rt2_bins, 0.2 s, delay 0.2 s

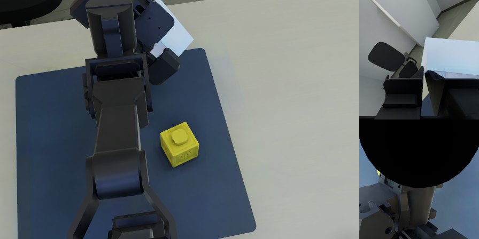R 368 -100 167, 87 -33 -37, -49 -55 -67, 1. Camera -124 -5 702, 45 -17 -87, -34 -94 1

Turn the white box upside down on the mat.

0 126 152 116 71 136 155 255
